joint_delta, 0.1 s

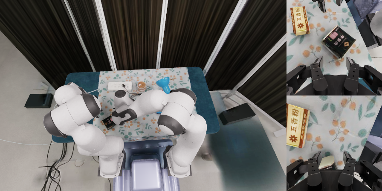R joints 52 10 5 -138 13 149 74, 260 182 99, -9 10 -99, -96 -29 6, 49. L joints 1 -3 30 -150 -17 121 100, 297 361 113, -23 -44 -87, -96 25 12, 52. Camera -193 7 1229, 50 0 -86, 0 -100 0

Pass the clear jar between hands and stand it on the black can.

R530489453516298437593513 L495588499583461398572501
